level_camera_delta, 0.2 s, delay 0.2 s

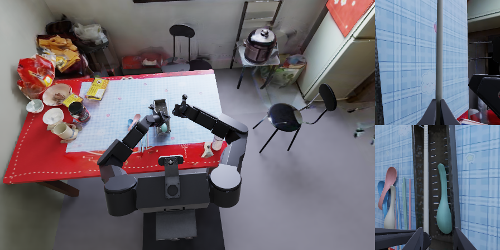R -93 1106 735, -56 73 38, 81 58 7, 27. L -136 1132 714, 70 52 50, 59 -81 3, 3. Camera 1259, -1 87 50, 100 1 0

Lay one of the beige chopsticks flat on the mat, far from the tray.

R499509502500501499501 L515503496498501498497
